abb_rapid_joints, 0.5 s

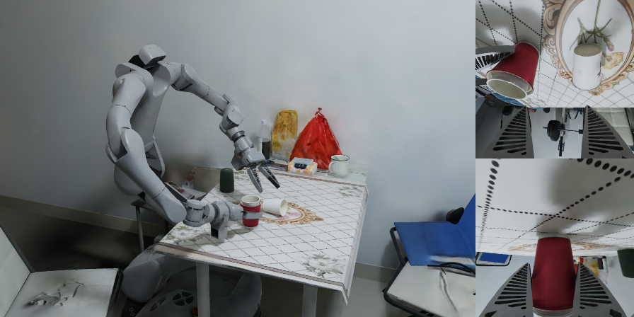R joints -19 -65 -105 -79 -120 -37 -35, 475 -106 62, 32 88 -34, -94 34 0, 87. L joints 36 50 59 -130 88 -29 -54, 526 -22 141, 66 -39 -64, 39 91 -15, 101. Camera 958 -1612 868, -32 88 -34, 94 34 0
T_ROB_R: MoveAbsJ [-18.7,-65.1,-105.4,-79.5,-120.2,-37.2,-34.6], vmax, fine, tool0;
T_ROB_R: g_MoveTo 87.0;
T_ROB_L: MoveAbsJ [36.4,50.5,59.1,-130.4,87.7,-29.1,-54.2], vmax, fine, tool0;
T_ROB_L: g_MoveTo 101.2;

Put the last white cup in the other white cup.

T_ROB_R: g_MoveTo 83.8;
T_ROB_L: MoveAbsJ [20.2,43.3,58.9,-111.3,61.4,-45.7,-62.4], vmax, fine, tool0;
T_ROB_L: g_MoveTo 101.9;
